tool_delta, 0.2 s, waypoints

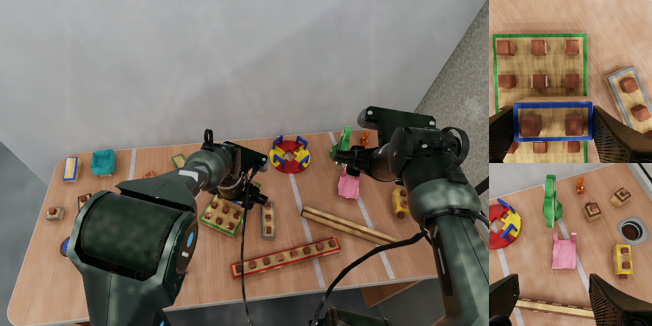R 252 457 329, 13 85 51, 97 0 -25, 60. L -19 607 347, 11 97 21, 90 -1 -44, 63. Camera 657, 0 80 60, 100 0 0

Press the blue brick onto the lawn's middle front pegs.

R500500500500500500499 L503497502502502500459
